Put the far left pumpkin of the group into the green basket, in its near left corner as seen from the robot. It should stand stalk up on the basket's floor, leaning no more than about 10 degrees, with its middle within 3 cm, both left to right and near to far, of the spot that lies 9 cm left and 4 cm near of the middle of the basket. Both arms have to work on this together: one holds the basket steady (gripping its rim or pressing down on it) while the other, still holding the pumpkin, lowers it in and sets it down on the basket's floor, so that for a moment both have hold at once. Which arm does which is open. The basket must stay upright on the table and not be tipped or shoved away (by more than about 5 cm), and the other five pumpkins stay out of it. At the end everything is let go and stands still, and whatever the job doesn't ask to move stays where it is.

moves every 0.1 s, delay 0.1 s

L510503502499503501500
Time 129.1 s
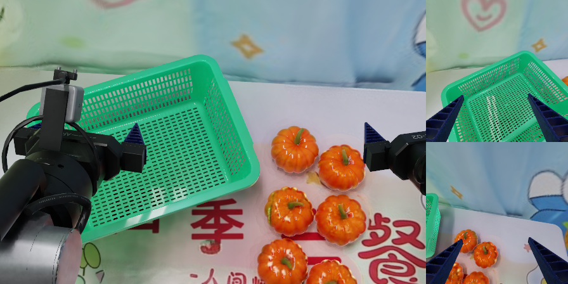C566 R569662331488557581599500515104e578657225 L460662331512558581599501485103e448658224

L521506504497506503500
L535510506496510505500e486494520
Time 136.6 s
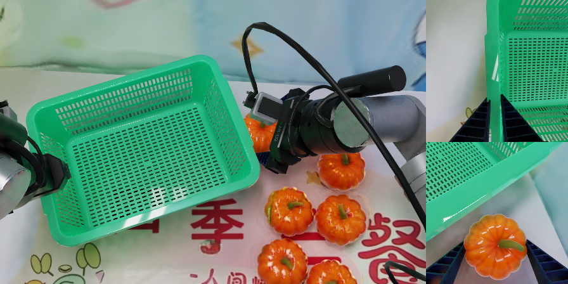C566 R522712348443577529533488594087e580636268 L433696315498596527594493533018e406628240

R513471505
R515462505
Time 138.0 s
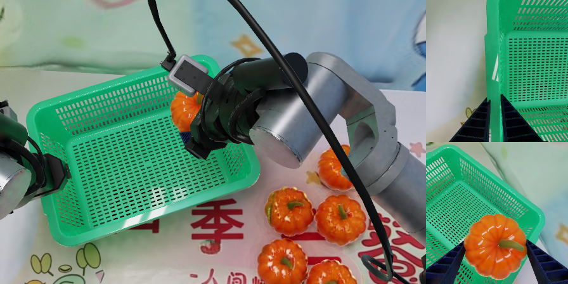C566 R491679343450577541551488585087e572632273 L433696315498596527594493533018e406628240

R475510496500504499490
R480508496
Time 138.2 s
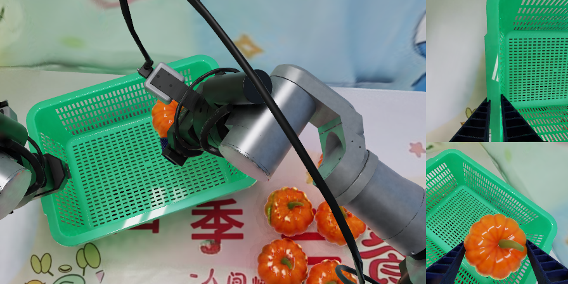C566 R484681341452577542554488583087e567633272 L433696315498596527594493533018e406628240

R491504499e497493505
R498501500e504493506
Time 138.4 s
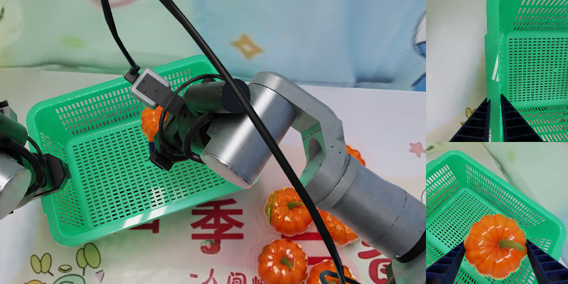C566 R481683340452577542555488583087e564632272 L433696315498596527594493533018e406628240

R503500502
hold
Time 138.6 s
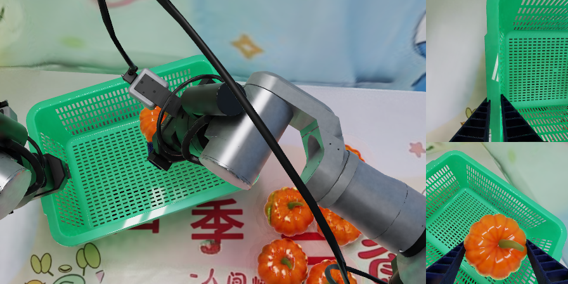C566 R481683341452577543555488583087e564631273 L433696315498596527594493533018e406628240

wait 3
R500513500
R500525500
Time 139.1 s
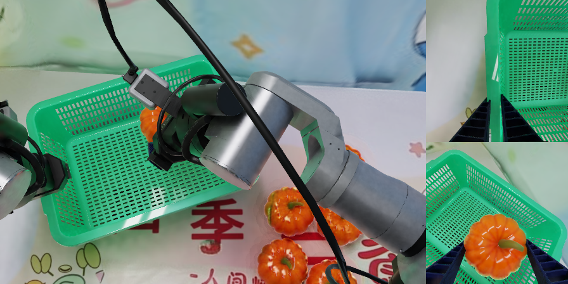C566 R481683341452577543555488583087e564631273 L433696315498596527594493533018e406628240

R502542498
R501549499
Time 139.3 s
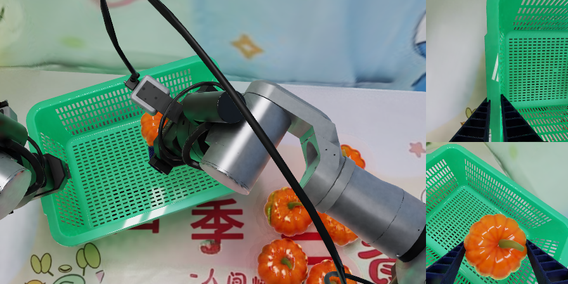C566 R480689341452576543555488583087e564633272 L433696315497596527594493533018e406628240

R502547498e494503497
R503540499e494499500
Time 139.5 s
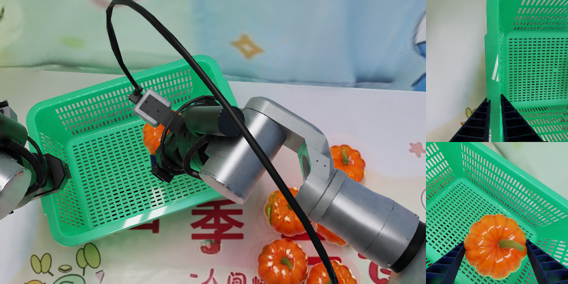C566 R480699341452576543555488583087e562634270 L433696315497596527594493533018e406628240

R503527501
R502520499
